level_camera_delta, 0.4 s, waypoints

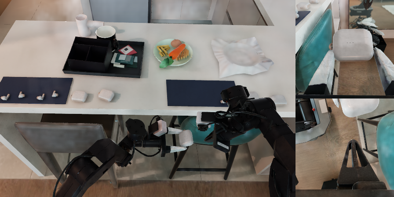R 217 677 347, -40 91 10, 22 -1 97, 0. L 141 730 376, 100 3 3, 3 0 -100, 60. Camera 751, 2 79 61, 100 -2 0

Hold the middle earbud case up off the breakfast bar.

R500502500499499500500 L526508488500514492459
